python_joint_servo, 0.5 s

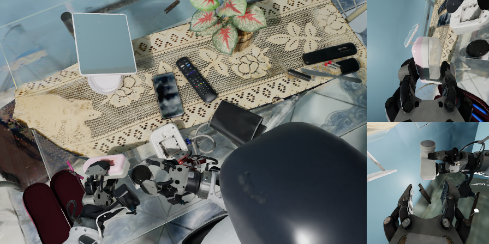R joints -94 -81 51 -109 107 10 -4, 345 123 195, 64 77 6, -74 59 32, 73. L joints 148 15 -108 -123 80 31 2, 402 212 190, 75 -59 -30, -49 -19 -85, 55. Camera 116 134 1200, 29 -16 -94, -49 -87 0
right.servo_j([-1.645, -1.420, 0.891, -1.898, 1.870, 0.170, -0.063])
right.gripper.move(0.073)
left.servo_j([2.589, 0.270, -1.887, -2.140, 1.397, 0.540, 0.040])
left.gripper.move(0.055)

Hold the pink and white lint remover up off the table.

right.servo_j([-1.466, -1.603, 0.858, -1.675, 1.839, 0.145, -0.094])
right.gripper.move(0.074)
left.gripper.move(0.015)
